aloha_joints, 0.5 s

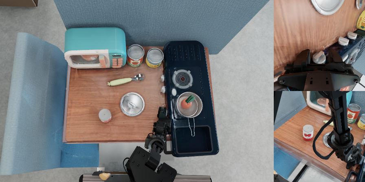R joints -31 21 49 -23 -28 86, 299 -150 26, 67 -23 -71, 74 5 67, 37. Camera 147 3 911, 26 -6 -96, 2 -100 6
[-0.543, 0.372, 0.849, -0.399, -0.496, 1.507, 0.71]

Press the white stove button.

[-0.500, 0.267, 0.868, -0.366, -0.373, 1.541, 0.71]
